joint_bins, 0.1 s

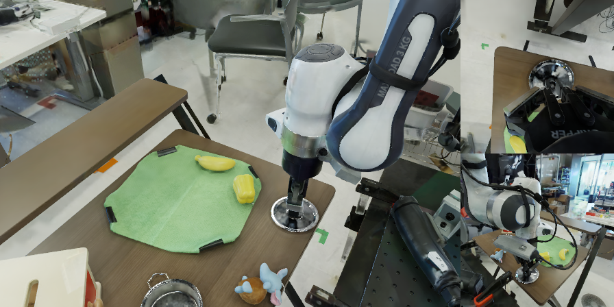R joints -21 39 7 -133 -28 171 -3, 472 -71 24, 0 0 -100, -27 96 0, 17. Camera 300 456 620, 41 -65 -64, -85 -53 0

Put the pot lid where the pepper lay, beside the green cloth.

128 128 128 128 128 128 128 1
